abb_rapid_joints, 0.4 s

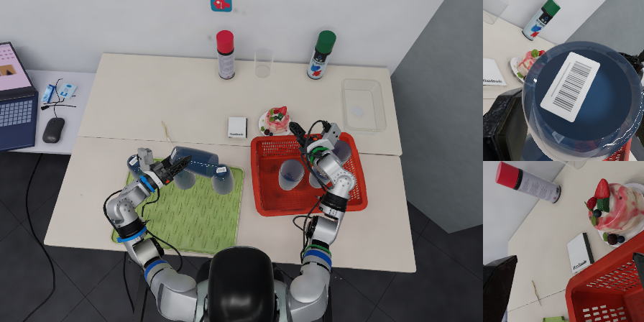R joints -66 -29 -25 34 90 60 -42, 465 -157 203, 83 37 -41, -15 -57 -81, 81. L joints -41 41 30 11 -67 75 -28, 369 174 222, 69 -72 -1, -50 -49 71, 64. Camera 20 8 1015, 39 0 -92, 2 -100 0
T_ROB_R: MoveAbsJ [-65.6,-28.5,-25.4,34.1,89.8,59.9,-42.0], vmax, fine, tool0;
T_ROB_R: g_MoveTo 81.3;
T_ROB_L: MoveAbsJ [-41.1,40.5,30.0,10.9,-66.6,75.0,-28.1], vmax, fine, tool0;
T_ROB_L: g_MoveTo 64.0;

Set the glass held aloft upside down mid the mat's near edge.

T_ROB_R: MoveAbsJ [-65.7,-30.8,-22.3,29.6,86.8,61.0,-53.9], vmax, fine, tool0;
T_ROB_R: g_MoveTo 81.6;
T_ROB_L: MoveAbsJ [-24.8,53.1,30.9,-1.6,-65.3,68.8,-40.5], vmax, fine, tool0;
T_ROB_L: g_MoveTo 47.8;
